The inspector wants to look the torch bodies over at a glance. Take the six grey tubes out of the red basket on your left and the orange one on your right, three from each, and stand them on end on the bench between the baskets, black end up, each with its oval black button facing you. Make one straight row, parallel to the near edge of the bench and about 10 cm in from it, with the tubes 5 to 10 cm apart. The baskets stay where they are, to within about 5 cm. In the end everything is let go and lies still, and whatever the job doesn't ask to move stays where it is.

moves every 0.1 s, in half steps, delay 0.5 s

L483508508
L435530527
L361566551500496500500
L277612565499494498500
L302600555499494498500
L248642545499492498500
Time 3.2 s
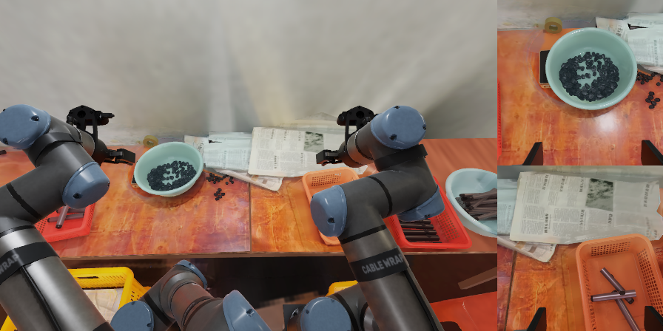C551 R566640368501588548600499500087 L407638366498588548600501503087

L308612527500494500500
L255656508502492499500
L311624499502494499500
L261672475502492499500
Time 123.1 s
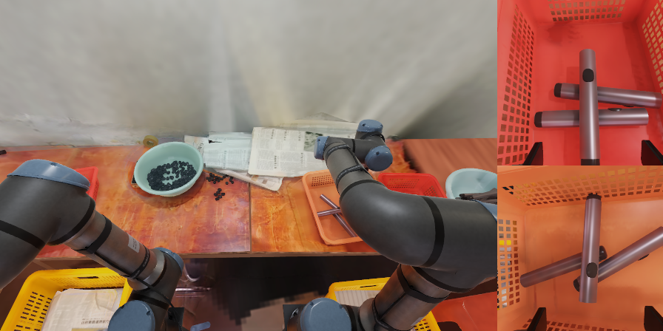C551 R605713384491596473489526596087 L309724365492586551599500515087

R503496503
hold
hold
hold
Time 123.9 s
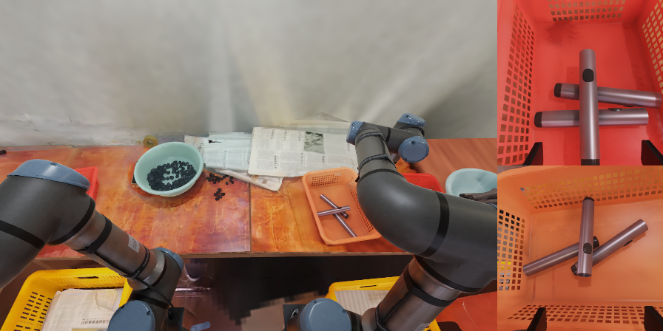C551 R612707387473594477488521597087 L309724365492586551599500515087

R474520493496496485500
R447540486492492468500
R423558475491490448500
R404572467496486428500
R395576462505486414500
R395574459518486405500
R402564461534486403500
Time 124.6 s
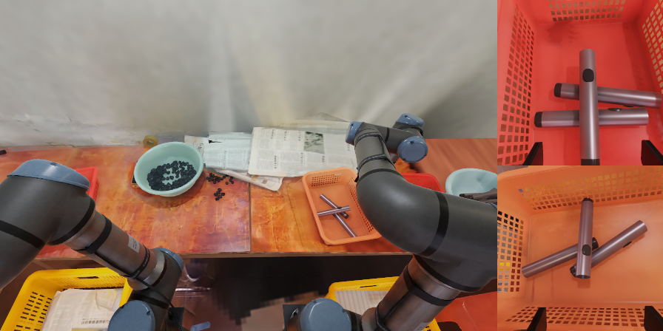C551 R610709387476594475488522597087 L309724365492586551599500515087

R414550464547486408500
R429534473554486420500
R444520478554486436500
R460508486546490455500
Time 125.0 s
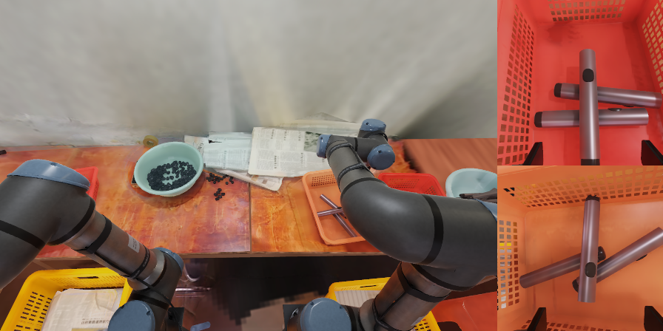C551 R600716383502596472490528596087 L309724365492586551599500515087

R475502492531492472500
R488500494520496484500
R496498498511498491500
R499498498506498495500
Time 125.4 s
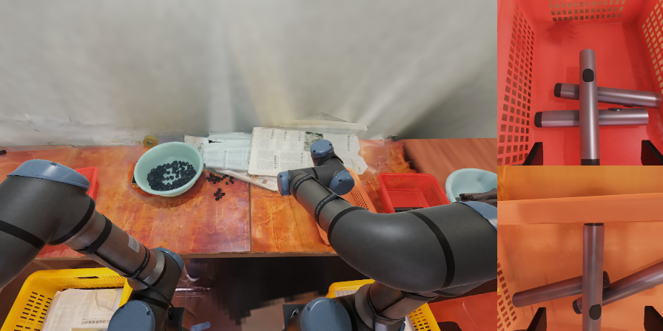C551 R589723379540591488493516599087 L309724365492586551599500515087

hold
hold
hold
hold
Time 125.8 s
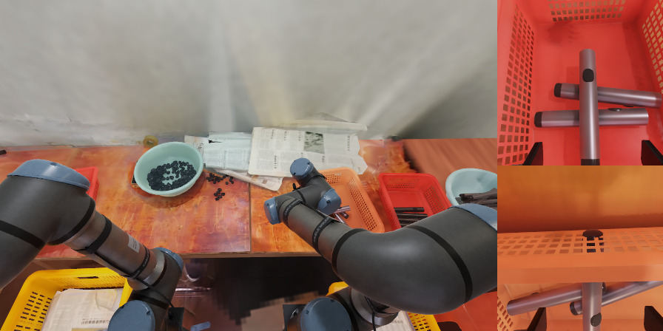C551 R585724378553585503491502600087 L309724365492586551599500515087

hold
hold
hold
R503502500495502504500
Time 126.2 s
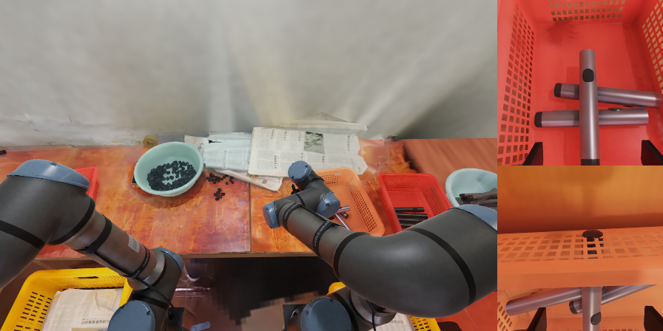C551 R585724377554584506490500600087 L309724365492586551599500515087

R511500504486504511500
R519498508472506523500
R534492514460510540500
R549482519451512557500
R567468526450514574500
R583452533455514588500
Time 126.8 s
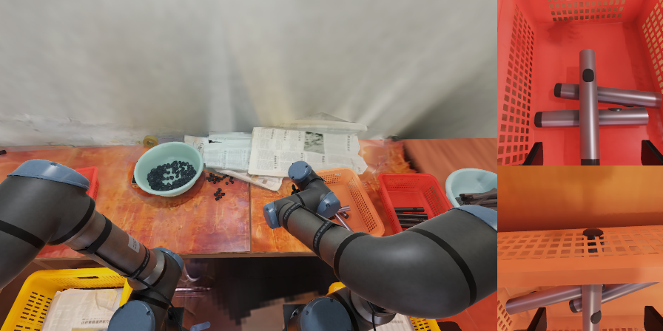C551 R585724377554584505490500600087 L309724365492586551599500515087

R598436539467514596500
R610424540481514598500
R614418539495514592500
R607422534505514579500
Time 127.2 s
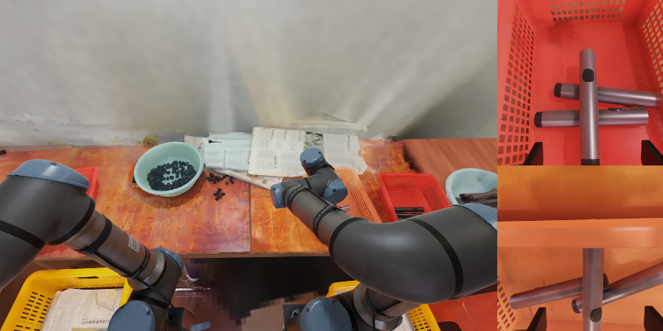C551 R590723379538592487493517598087 L309724365492586551599500515087

R588436526508512561500
R561456518509508539500
R536474512506504523500
R518486506504502512500
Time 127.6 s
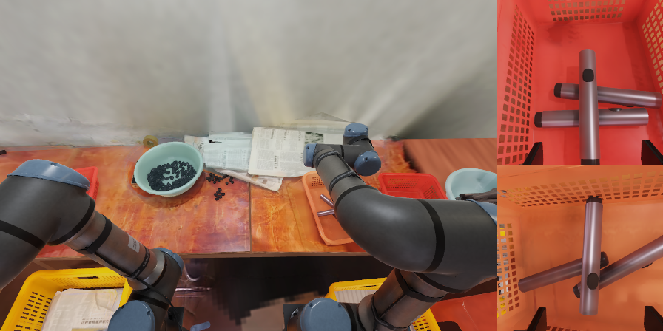C551 R601715383499596473490527596087 L309724365492586551599500515087

R508494504
hold
hold
hold
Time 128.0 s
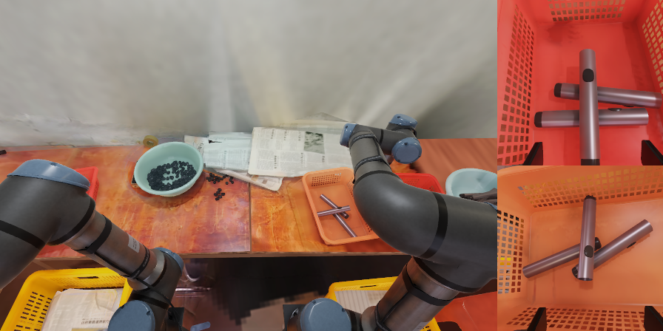C551 R611708386476594476488522597087 L309724365492586551599500515087

hold
hold
hold
R492506499496500495500
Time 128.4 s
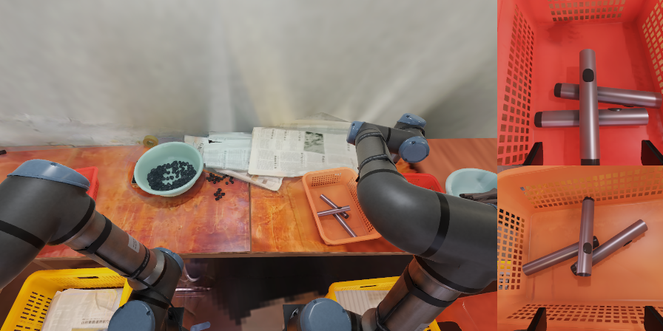C551 R612707387473594477488520597087 L309724365492586551599500515087

R472520494495498484500
R447540486492494468500
R421558476491490448500
R402570468496488428500
R393576460505486414500
R394574458518486405500
R402564458533486404500
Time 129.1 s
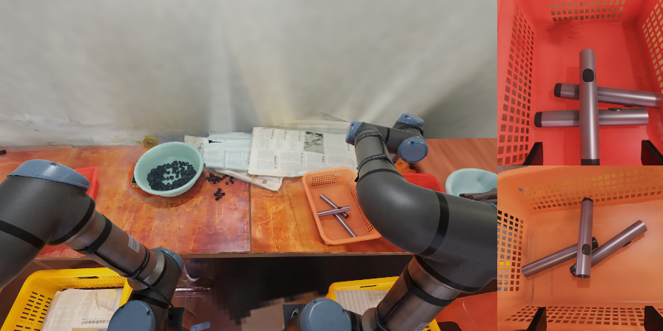C551 R610709387476594475488522597087 L309724365492586551599500515087

R414550464547486408500
R429534473554486420500
R445520480554486436500
R462508487545490454500
